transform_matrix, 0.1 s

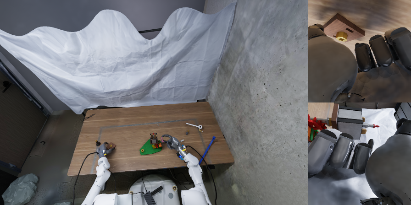R 448 -117 244, -6 95 30, -88 -19 44, 56, tips -76 -133 221, -76 -201 222, -31 -144 124, -10 -148 121, 4 -149 111. L 521 388 18, 41 -27 -87, 55 83 0, 78, tips -63 118 228, -63 210 229, -23 143 133, -4 147 129, 11 154 118. Camera -90 -40 1311, 67 -1 -75, -6 -100 -3
right matrix: -0.478 -0.876 -0.059 0.448 0.237 -0.194 0.952 -0.117 -0.846 0.441 0.300 0.244; gripper: 0.056; thumb: -0.076 -0.133 0.221; index: -0.076 -0.201 0.222; middle: -0.031 -0.144 0.124; ring: -0.010 -0.148 0.121; little: 0.004 -0.149 0.111
left matrix: -0.726 0.550 0.413 0.521 0.477 0.835 -0.275 0.388 -0.496 -0.003 -0.868 0.018; gripper: 0.078; thumb: -0.063 0.118 0.228; index: -0.063 0.210 0.229; middle: -0.023 0.143 0.133; ring: -0.004 0.147 0.129; little: 0.011 0.154 0.118

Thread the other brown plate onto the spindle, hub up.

right matrix: -0.478 -0.876 -0.062 0.448 0.235 -0.196 0.952 -0.117 -0.846 0.441 0.300 0.244; gripper: 0.058; index: -0.075 -0.200 0.222; ring: -0.010 -0.148 0.122; little: 0.004 -0.150 0.111
left matrix: -0.728 0.551 0.409 0.522 0.474 0.834 -0.280 0.386 -0.495 -0.010 -0.869 0.010; gripper: 0.074; thumb: -0.063 0.119 0.229; index: -0.063 0.210 0.230; little: 0.011 0.155 0.117
